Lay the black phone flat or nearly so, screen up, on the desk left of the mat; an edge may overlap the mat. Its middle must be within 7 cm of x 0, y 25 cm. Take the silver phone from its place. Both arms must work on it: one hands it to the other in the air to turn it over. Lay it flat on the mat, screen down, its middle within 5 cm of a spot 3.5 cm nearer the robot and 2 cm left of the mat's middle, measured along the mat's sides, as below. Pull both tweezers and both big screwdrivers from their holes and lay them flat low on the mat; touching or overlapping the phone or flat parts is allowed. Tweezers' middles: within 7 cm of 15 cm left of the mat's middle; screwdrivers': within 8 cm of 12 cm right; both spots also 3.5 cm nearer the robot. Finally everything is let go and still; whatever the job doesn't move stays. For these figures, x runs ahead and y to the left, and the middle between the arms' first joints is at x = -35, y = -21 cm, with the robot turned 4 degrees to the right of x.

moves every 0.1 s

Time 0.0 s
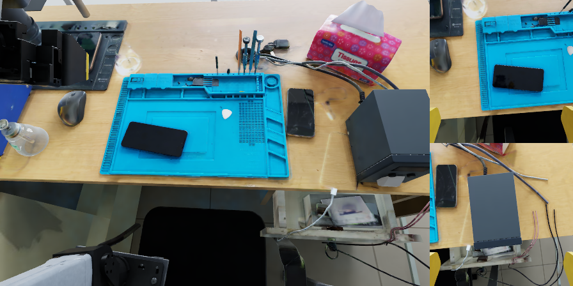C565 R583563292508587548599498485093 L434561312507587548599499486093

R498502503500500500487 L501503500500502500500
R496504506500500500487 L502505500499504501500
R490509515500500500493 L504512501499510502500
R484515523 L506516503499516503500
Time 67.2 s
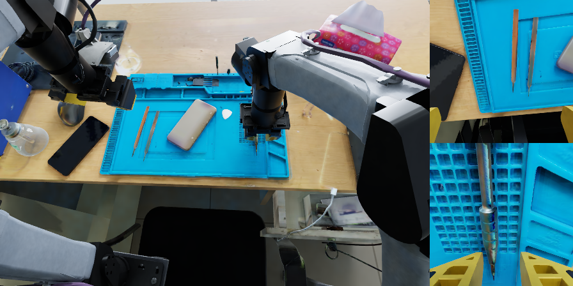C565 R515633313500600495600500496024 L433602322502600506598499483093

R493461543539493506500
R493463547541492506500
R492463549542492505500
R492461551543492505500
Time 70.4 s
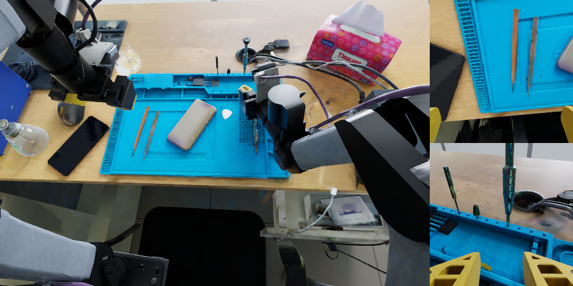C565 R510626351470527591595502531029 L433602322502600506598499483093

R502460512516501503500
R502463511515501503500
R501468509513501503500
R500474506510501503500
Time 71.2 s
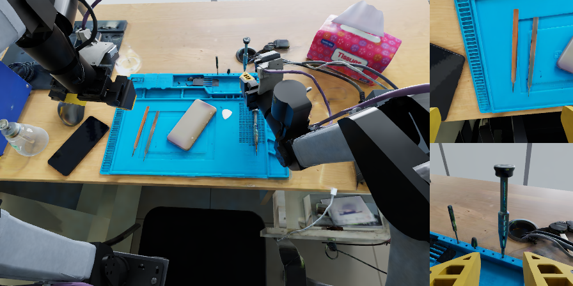C565 R511617354470513594595500531029 L433602322502600506598499483093

R500497500
R500498500
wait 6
R499499505
R498499509
R495501519
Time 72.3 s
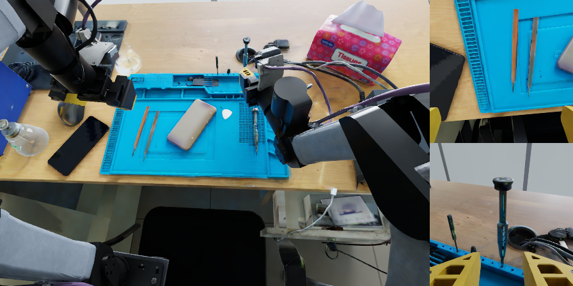C565 R511614356470509595595500530029 L433602322502600506598499483093

R494508522
R494518521495500498500
R494533517492500497500
R495542513490499496500
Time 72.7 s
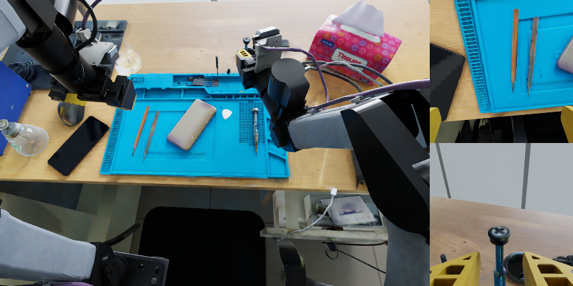C565 R509607364470503595595501530029 L433602322502600506598499483093

R495541510490499496500
R496537508491499496500
R496534508492499497500
R497533506492499497500
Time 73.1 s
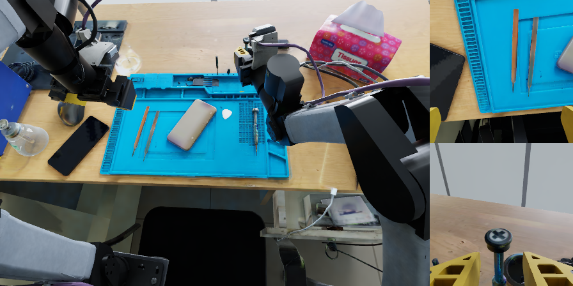C565 R508609367470505595595500530029 L433602322502600506598499483093

R497535506492499497500
R497536506492499497500
R496535505492499497500
R497535502492499497500
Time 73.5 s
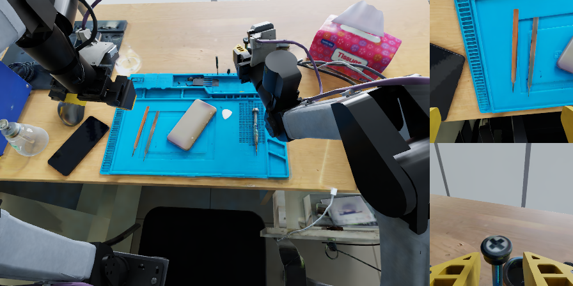C565 R507609369470505595596500530029 L433602322502600506598499483093

R498534500492499497500
R498533499492499497500
R498533499493499497500
R498532499493499497500
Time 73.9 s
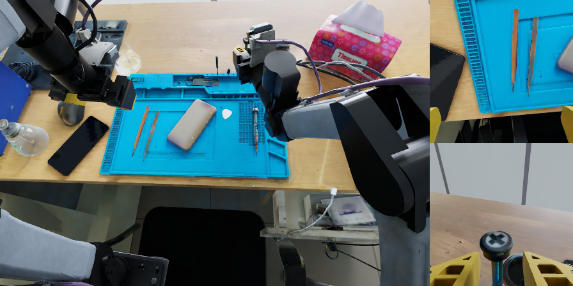C565 R507612370470507595595500530029 L433602322502600506598499483093

R499529499494499497500
R499519499496499498500
R499506499
hold
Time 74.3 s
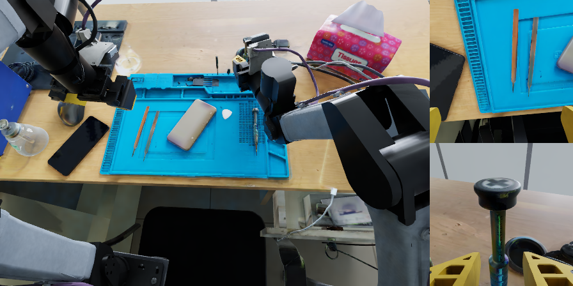C565 R507619369470513594595500531029 L433602322502600506598499483093

R500497500
R500497500
R500497500
R500497500
R500497500
R500497500
R500497500
R500497500
R500497500
R500497497
R500497494
R500497495500500500471
R500497495500500500471
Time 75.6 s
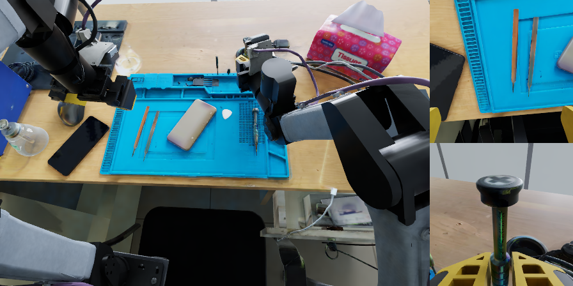C565 R507619369469513594595500531011 L433602322502600506598499483093

R500496496501501500489
R500496496500501500492
R501493496500501500492
R502490496500501500492
R502482496
R502474496
R502466496
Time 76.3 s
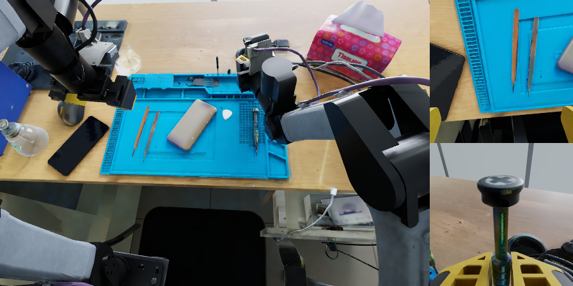C565 R507618368469515594595500531010 L433602322502600506598499483093

R501457496
R503459488497502500492
R505470480490503499492
R506488471482504498492
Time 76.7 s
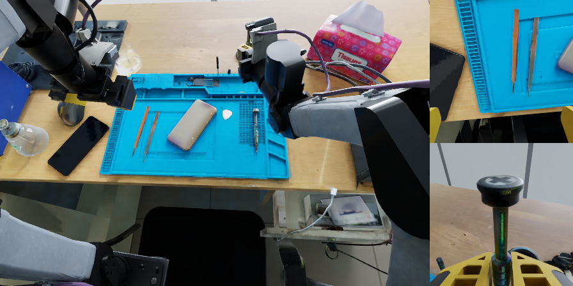C565 R508607366470517594595500531010 L433602322502600506598499483093

R504502466476505497492
R500515462472506496492
R497523459469507496492
R498527457468508495492
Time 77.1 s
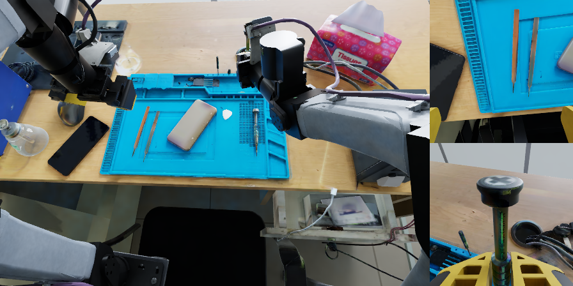C565 R507608356472539588596504528010 L433602322502600506598499483093

R500526457468509495492
R502521458469509495492
R502513461471510495492
R502508461472510495492
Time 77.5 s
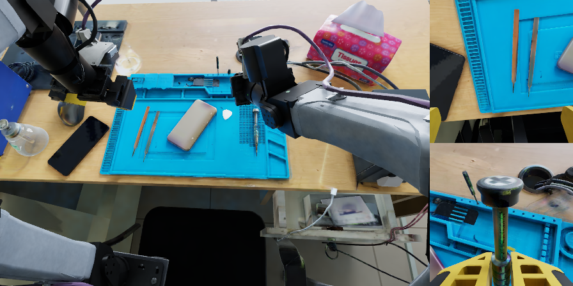C565 R505617345479565573597507522010 L433602322502600506598499483093

R502507460472510495492
R503509458472509494492
R504512457471509494492
R504515456470509493492
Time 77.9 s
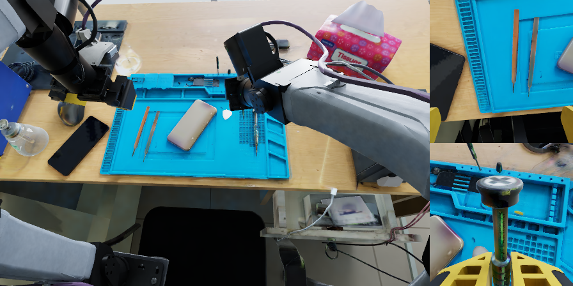C565 R504617337484580558599509514010 L433602322502600506598499483093

R503520456468508492492
R502527455466507492492
R503533454464507492492
R505532454463507491492
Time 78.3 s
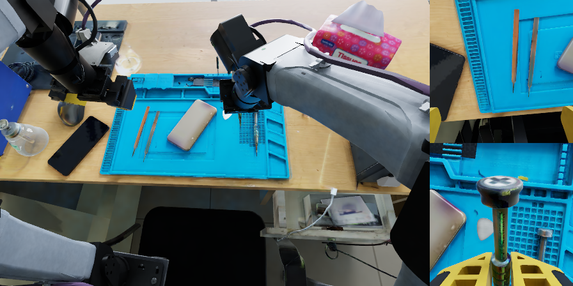C565 R502621330490592537599508507010 L433602322502600506598499483093

R505527455463506491492
R505523457464506492492
R507522456464506492492
R509523458466506491492
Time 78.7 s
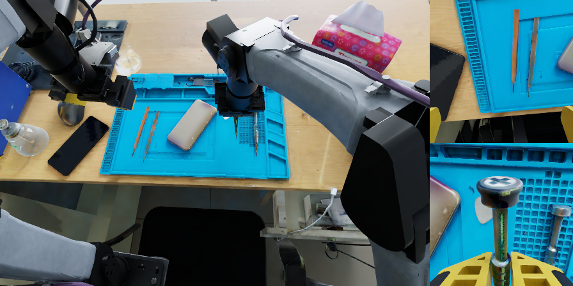C565 R500625326493598517600507502010 L433602322502600506598499483093

R511523460469505491492
R512524463475504492492
R513523467480504493492
R512518472485503494492
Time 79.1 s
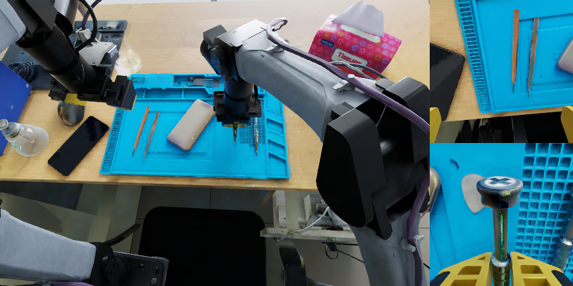C565 R500631321496600500600504499010 L433602322502600506598499483093

R511517476487503494492
R512517477488503494492
R512517478488503494492
R512516479489503494492
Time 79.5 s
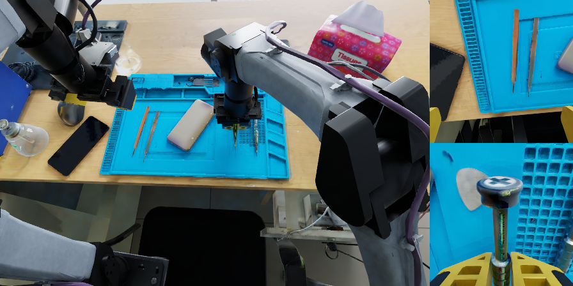C565 R500633320496600498600504499010 L433602322502600506598499483093

R511514481490502494492
R511513481490502494521
R511512482490502494521
R511512482490502494517
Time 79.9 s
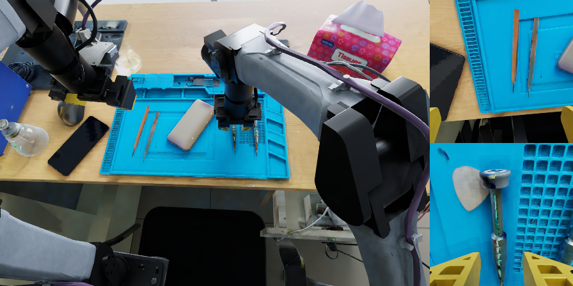C565 R500634320497600496600503498029 L433602322502600506598499483093

R510511482491502494500
R509506484492502495500
R507502488495501497500
R504494492497500498500
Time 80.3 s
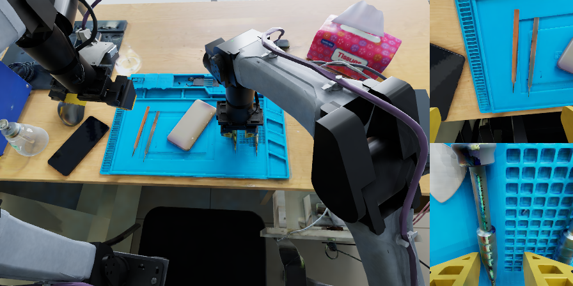C565 R502636316500599490600499497029 L433602322502600506598499483093

R503488496
R509470497503500500500
R514454499508500500500
R525437499516500501540
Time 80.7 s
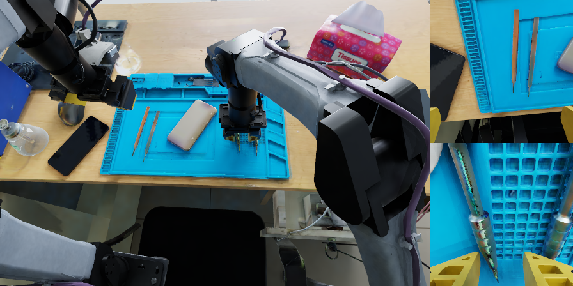C565 R505634313502599487600497496039 L433602322502600506598499483093

R534421500522500501540
R527434506521499501540
R526438513524498501524
R528446512524497500515
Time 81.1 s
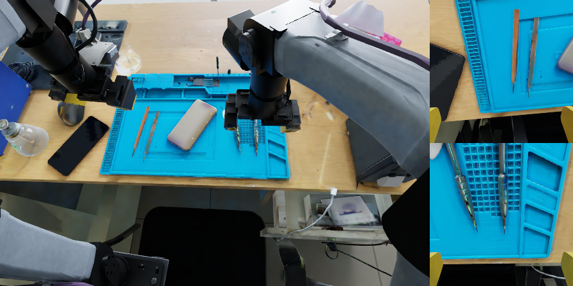C565 R514616310501600500600499493091 L433602322502600506598499483093

R528455509521497499500
R522454513522497500500
R511464517519496500500
R505476515515496500500
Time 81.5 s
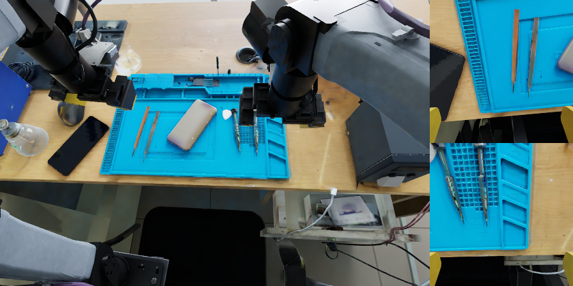C565 R520607309501600510600499493092 L433602322502600506598499483093

R502483515512496500500
R502484514511497500500
R501483515511497500500
R501483515511497500500
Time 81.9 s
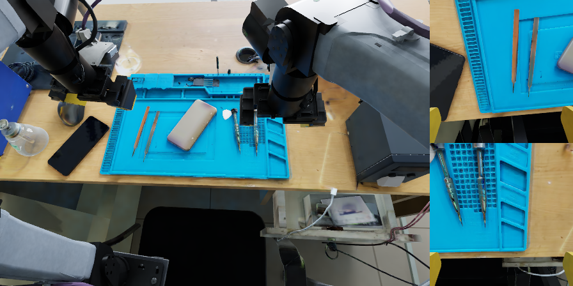C565 R520607310502599511600498494092 L433602322502600506598499483093

R501483513510498500500
R500485509508498501500
R500490506506499501500
R499496504
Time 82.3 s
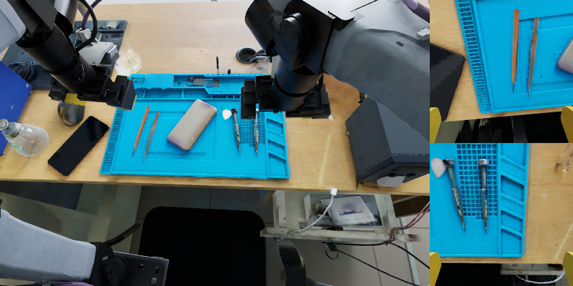C565 R521603312502598519600499496092 L433602322502600506598499483093

hold
R500503500
R500503499
R500503499
R500503498
R500503499
R500503498
R500503499
R500503498
R500503499
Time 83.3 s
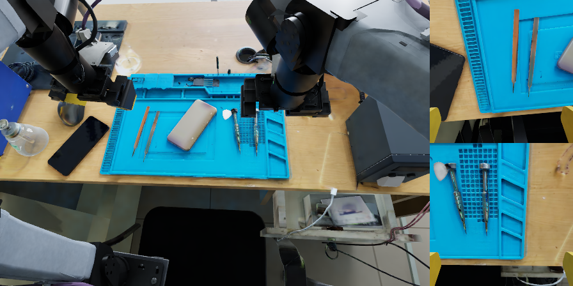C565 R521603313501598520600499496092 L433602322502600506598499483093

R500502499
hold
hold
hold
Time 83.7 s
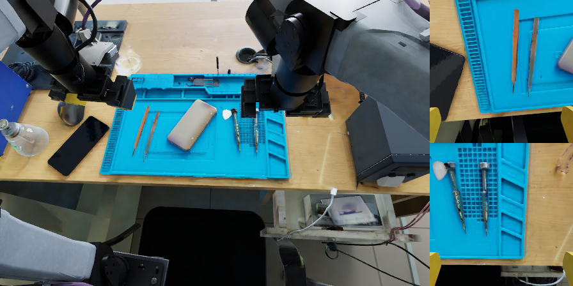C565 R521603313501598520600499496092 L433602322502600506598499483093

hold
hold
hold
hold
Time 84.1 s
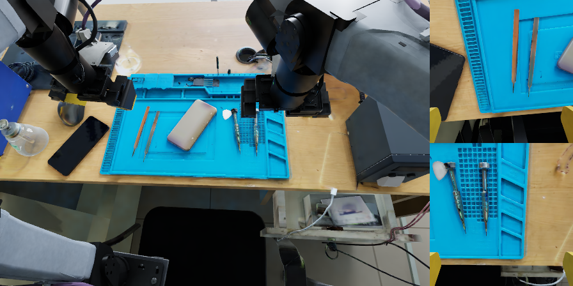C565 R521603313501598520600499496092 L433602322502600506598499483093

hold
hold
hold
hold
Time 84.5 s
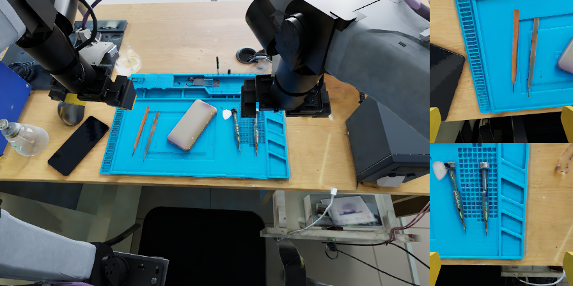C565 R521603313501598520600499496092 L433602322502600506598499483093

done
